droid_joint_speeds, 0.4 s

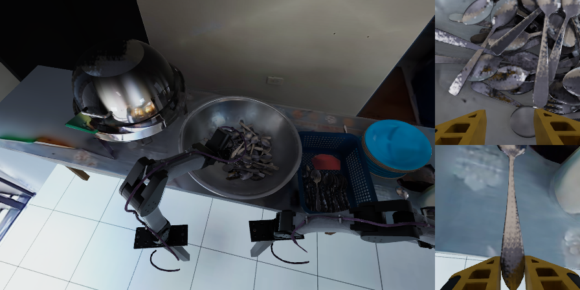R joints -107 132 116 -65 -38 -102, -42 -722 122, 56 -30 -77, -12 -95 28, 14. L joints -44 94 59 -17 -9 -15, 322 -40 120, 55 -30 -78, -44 -90 3, 33. Camera -185 -3 961, 54 -1 -84, -5 -100 -2

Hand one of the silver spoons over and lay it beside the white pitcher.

[-0.03, 0.39, 0.32, 0.17, -0.14, 0.04, 1.00, -0.01, -0.04, -0.17, 0.22, 0.04, 0.10, 0.63]
